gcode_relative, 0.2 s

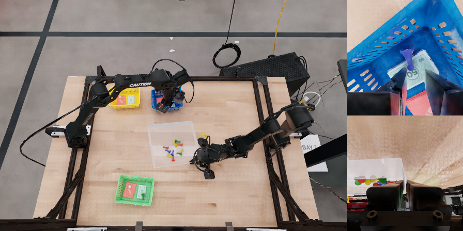R -96 -74 32, -12 77 -63, -99 -13 2, 2. L 219 23 29, 8 -16 -98, -87 48 -14, 14. Camera -315 5 1036, 41 1 -91, 1 -100 -1

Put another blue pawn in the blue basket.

T1 G91 G1 X0.0 Y0.0 Z0.0 A0.0 B0.0 C0.0 S0.0
T2 G91 G1 X-1.3 Y1.7 Z11.8 A0.0 B0.0 C0.0 S13.2
